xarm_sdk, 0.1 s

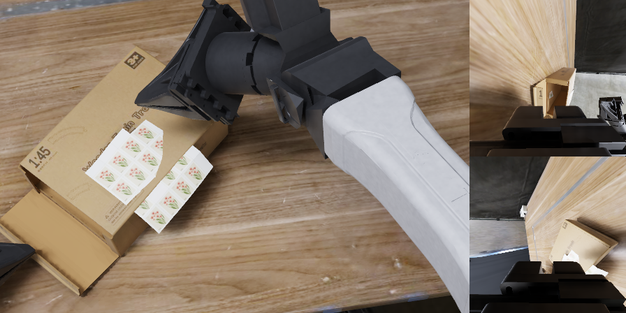R 496 41 182, 48 68 -56, -20 -54 -82, 0. L 400 204 46, 62 -64 -47, 32 -33 89, 0. Camera 145 3 801, 41 -6 -91, -16 -99 -1
right.set_servo_cartesian([496.0, 41.2, 181.7, -124.4, -6.9, -30.5])
right.set_gripper_position(0)
left.set_servo_cartesian([400.2, 204.3, 45.6, 117.7, 0.0, 44.1])
left.set_gripper_position(0)

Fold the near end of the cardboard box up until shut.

right.set_servo_cartesian([496.0, 41.2, 181.7, -124.5, -7.0, -30.4])
left.set_servo_cartesian([397.0, 203.5, 47.3, 117.1, -0.1, 43.8])
